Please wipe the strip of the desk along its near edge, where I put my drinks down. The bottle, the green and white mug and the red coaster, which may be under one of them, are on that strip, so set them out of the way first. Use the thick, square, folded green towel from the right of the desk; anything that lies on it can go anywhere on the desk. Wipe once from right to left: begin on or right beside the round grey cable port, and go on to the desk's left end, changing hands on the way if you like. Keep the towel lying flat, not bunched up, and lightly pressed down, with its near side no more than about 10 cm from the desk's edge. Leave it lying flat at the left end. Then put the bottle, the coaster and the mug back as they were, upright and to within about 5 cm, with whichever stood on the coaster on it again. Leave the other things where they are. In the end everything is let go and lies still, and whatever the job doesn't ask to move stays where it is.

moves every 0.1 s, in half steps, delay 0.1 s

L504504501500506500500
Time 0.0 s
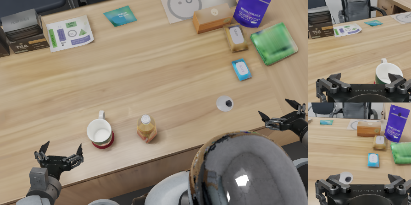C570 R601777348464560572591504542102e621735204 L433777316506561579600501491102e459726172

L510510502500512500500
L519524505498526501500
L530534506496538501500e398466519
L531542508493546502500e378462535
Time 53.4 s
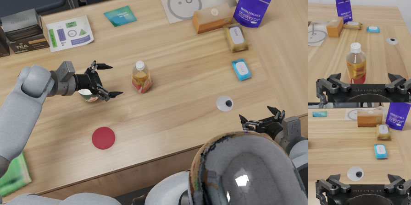C570 R587783345475568569595505530101e665665298 L475780373574559531537501407101e398715264

L496508524
L499506506
L496504499
L497504497
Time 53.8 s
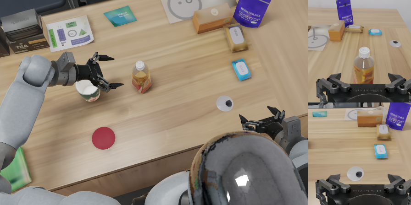C570 R587783345475568569595505530101e665665298 L476780379576558530535502406101e401718270

L497504497
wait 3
L512510503
L523520508
L549538517500500500489
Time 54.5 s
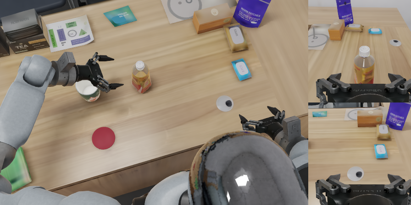C570 R587783345475568569595505530101e665665298 L476781379576559530535502406101e401719271

L564552523498500500489
L569554520498500500492
L560550522
L543536517
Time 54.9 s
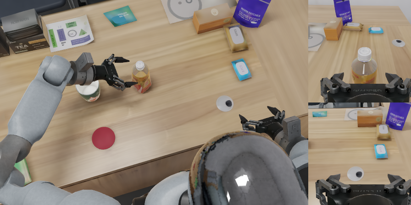C570 R587783345475568569595505530101e665665298 L489790383575559529535502406091e406724277

L534526513e523528514
L513514507500498500460e514520503
L508504502499498498460
L500500502500500500464
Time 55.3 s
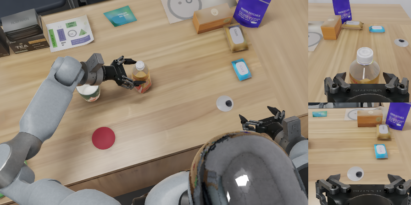C570 R587783345475568569595505530101e665665298 L494795385575559529535502406073e410729280

L500498502500500500482
L502498500500500500482
L501498502500500500482
L501500502
L502500500
L500498500
hold
L500484498
L501466496
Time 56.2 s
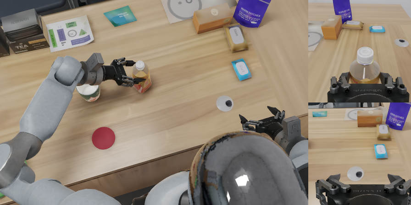C570 R587783345475568569595505530101e665665298 L494795385575559529535501406064e410728279

L507450458
L514444423
L521470377
L531486357
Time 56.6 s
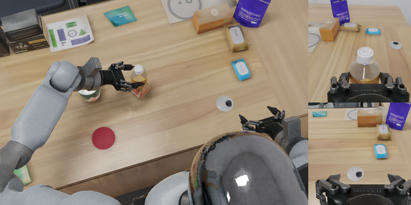C570 R587783345475568569595505530101e665665298 L493788378574560530537501407064e405725273

L531494347e465470388
L533490349e470460393
L529500369
L525516387
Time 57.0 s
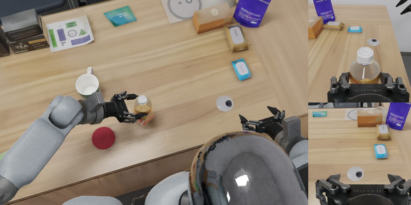C570 R587783345475568569595505530101e665665298 L497788347574560530536502407064e397717251

L518526437
L509536473
L502526500
L500520500
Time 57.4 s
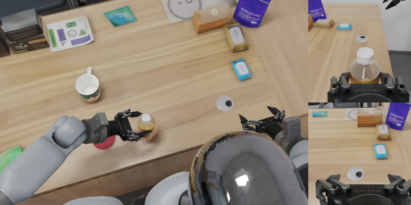C570 R587783345475568569595505530101e665665298 L500793335575559529535502406064e395713244

L501506502500500498528
L502502500500500498528
L500502498500500500523
L500502498500500500507
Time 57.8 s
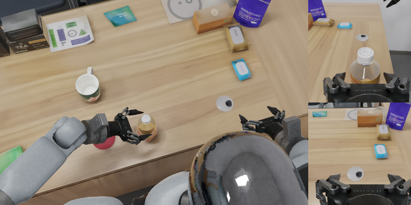C570 R587783345475568569595505530101e665665298 L500795336576559529535502406084e396715245

hold
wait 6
L489492495
L477484492
L451462481
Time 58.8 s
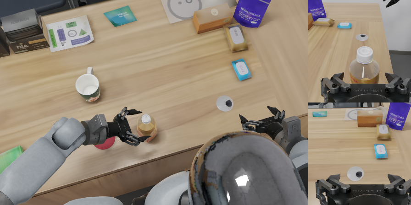C570 R587783345475568569595505530101e665665298 L498794335575559529535502406091e395712243

L431444472
L402448489500494502511
L388458508500490502511
L380486541497484503508
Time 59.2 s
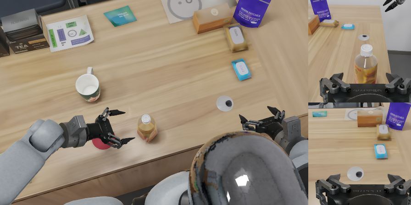C570 R587783345475568569595505530101e665665298 L483785332575558531537501407096e392698238

L379510568497480505500
L383518579499478506500
L380516581499478506500
L380516581497478505500
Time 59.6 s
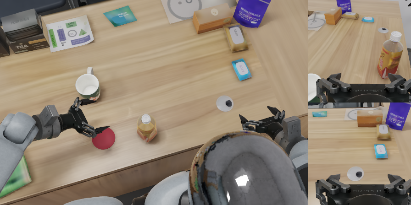C570 R587783345475568569595505530101e665665298 L463786342569561538547501412101e392694237

L380514583497476505500
L388512574499478504500e509550515
L398510567499482504500e511552515
L428510546500486502500
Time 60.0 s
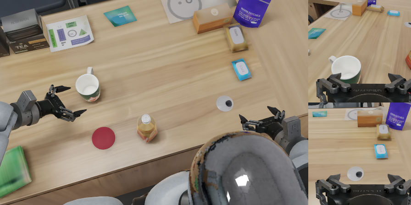C570 R587783345475568569595505530101e665665298 L438789358560564547561501421101e393703241

L453504531500490502500
L478500515
L494496507
L500496502
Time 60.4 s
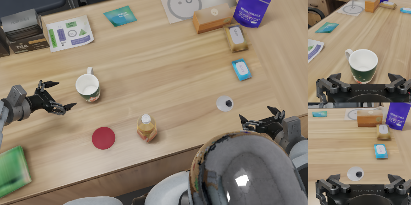C570 R587783345475568569595505530101e665665298 L430791363557566550565501424101e394707242

L501496502
L501496502
L501496502
L501496502
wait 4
L509512506
L517524515
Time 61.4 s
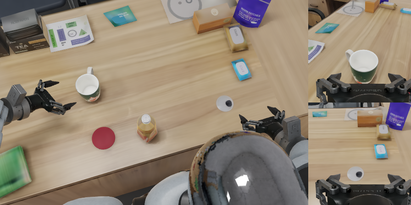C570 R587783345475568569595505530101e665665298 L430791364557565550565502424101e394708243

L536546530
L545562542
L553564544
L545558542
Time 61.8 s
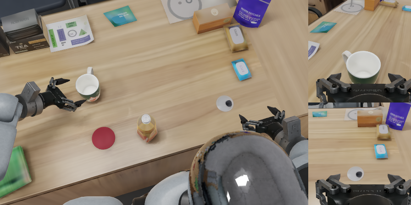C570 R587783345475568569595505530101e665665298 L438800370557565550565502424101e397717249

L529542532
L521532524
L505518512500498502463
L501506504500500500463
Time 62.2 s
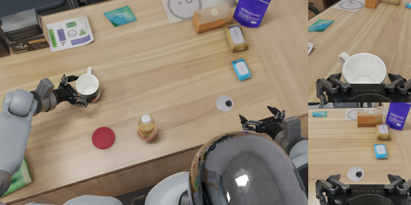C570 R587783345475568569595505530101e665665298 L444807376557565550565501424101e401725255

L496502499500500500471
L496502499500500500481
L496502499500500500481
L496502499500498500481
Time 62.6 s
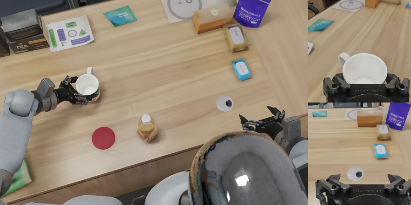C570 R587783345475568569595505530101e665665298 L445808377557565550565501424084e401725255

hold
hold
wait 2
L500486498
L500470498
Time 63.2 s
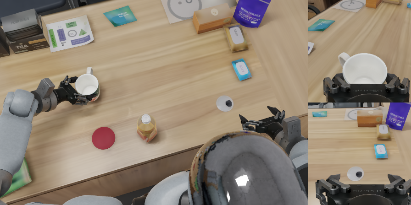C570 R587783345475568569595505530101e665665298 L444808376557565550565501424084e401724254

L512448468
L526432441
L543456397
L558478379
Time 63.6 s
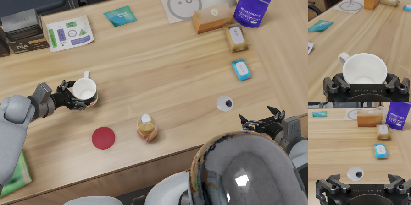C570 R587783345475568569595505530101e665665298 L445800367555566551567502426084e396715246

L564496362
L562492363e483384454
L553506383e492414475
L547520407
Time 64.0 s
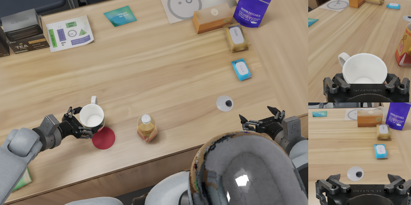C570 R587783345475568569595505530101e665665298 L453800341555566551566502425084e392695234

L528526456
L514530485
L504520507
L501514504
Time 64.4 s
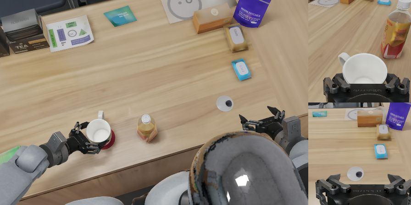C570 R587783345475568569595505530101e665665298 L458805332557566550565501424084e392692233

L501504504502502500518
L501500502500500500518
L501500502500500500515
L503498503500500500505
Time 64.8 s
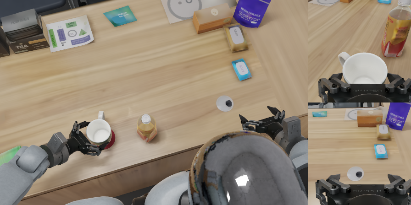C570 R587783345475568569595505530101e665665298 L458807332557566550565501424096e392694233

L501498502
L503496503
L501496502
L501498502
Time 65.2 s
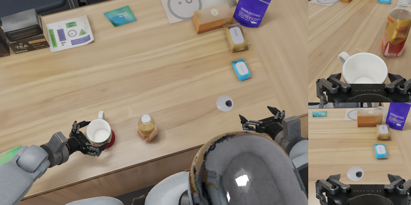C570 R587783345475568569595505530101e665665298 L458807332556566550565501424101e392694233

hold
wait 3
L491490494
L483480485
L460458463
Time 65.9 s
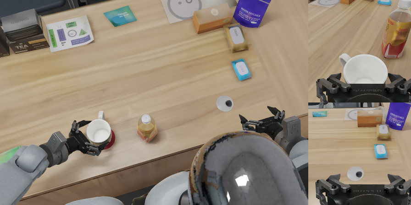C570 R587783345475568569595505530101e665665298 L457805332557565550565502424101e392690234

L446442445
L435436438
L440436437
L455456451
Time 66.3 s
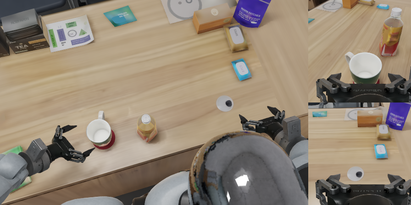C570 R587783345475568569595505530101e665665298 L446793323557565551565502424101e393667237

L472474466
L490488483
L495496495
hold
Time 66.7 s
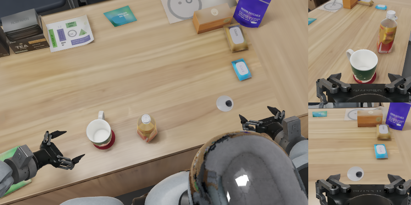C570 R587783345475568569595505530101e665665298 L441787317556566550565502424101e396656240

hold
hold
hold
hold
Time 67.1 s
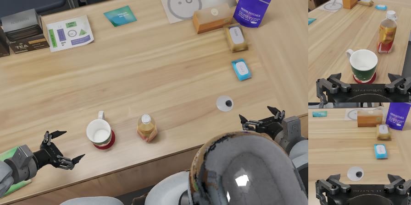C570 R587783345475568569595505530101e665665298 L441787317557566550565502424101e396656240

hold
hold
hold
hold
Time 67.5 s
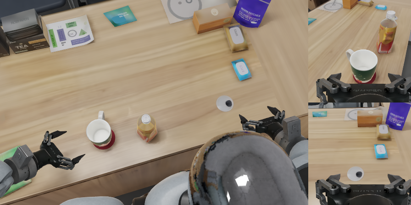C570 R587783345475568569595505530101e665665298 L441787317557566550565502424101e396656240

hold
hold
hold
hold
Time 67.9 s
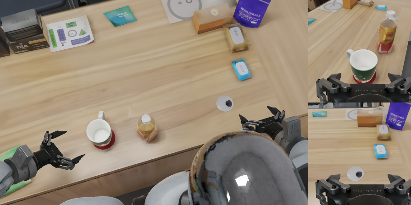C570 R587783345475568569595505530101e665665298 L441787317557566550565501424101e396656240

done
